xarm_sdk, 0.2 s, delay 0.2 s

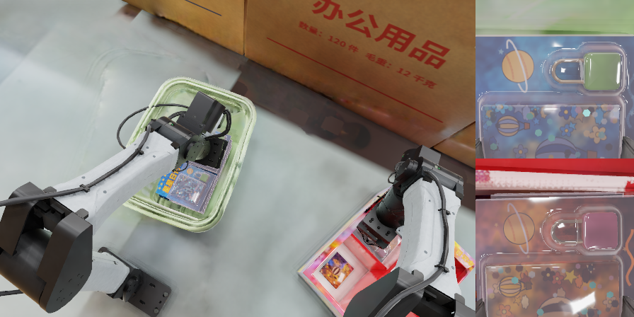R 375 -250 67, -17 -19 -97, -93 34 10, 67. L 352 197 80, 33 6 -94, 17 -99 -1, 67. Camera 147 -5 783, 30 16 -94, 48 -87 0
right.set_servo_cartesian([374.8, -249.9, 67.3, 174.1, -13.8, -108.7])
right.set_gripper_position(580)
left.set_servo_cartesian([352.2, 196.9, 79.9, -179.5, -19.7, 9.6])
left.set_gripper_position(583)

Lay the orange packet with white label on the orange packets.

right.set_servo_cartesian([371.7, -248.5, 63.9, 172.6, -14.2, -108.3])
right.set_gripper_position(486)
left.set_servo_cartesian([352.3, 196.9, 79.9, -179.6, -19.7, 9.6])
left.set_gripper_position(488)
